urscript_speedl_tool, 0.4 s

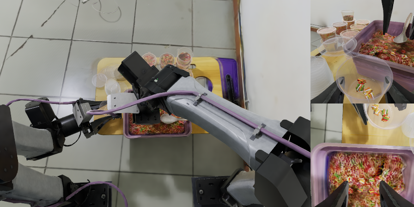R -39 617 169, -30 95 1, -9 -4 99, 35. L -137 651 184, 89 15 44, 44 -1 -90, 44. Camera 727, 2 95 30, 100 -2 0

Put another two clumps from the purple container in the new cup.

speedl(in_tool([-0.034, -0.011, 0.021, 0.03, -0.13, -0.03]), a=5) # right
rq_move(153) # right
speedl(in_tool([0.000, 0.000, 0.000, 0.00, 0.00, 0.00]), a=5) # left
rq_move(133) # left
